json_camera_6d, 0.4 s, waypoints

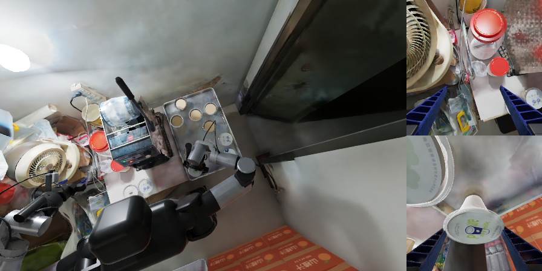R -52 227 1119, -8 44 90, 96 28 -6, 95. L -656 228 880, -6 -35 93, 100 -8 3, 103. Camera 1217, 0 -20 -98
{"right": {"position": [-0.052, 0.227, 1.119], "rotation": [0.279, -0.854, 0.439, 0.957, 0.285, -0.055], "gripper": 0.095}, "left": {"position": [-0.656, 0.228, 0.880], "rotation": [-0.063, -0.931, -0.359, 0.996, -0.081, 0.034], "gripper": 0.103}}

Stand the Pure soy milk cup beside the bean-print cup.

{"right": {"position": [-0.052, 0.226, 1.113], "rotation": [0.279, -0.854, 0.439, 0.957, 0.284, -0.056], "gripper": 0.088}, "left": {"position": [-0.656, 0.228, 0.880], "rotation": [-0.063, -0.931, -0.359, 0.996, -0.081, 0.034], "gripper": 0.103}}
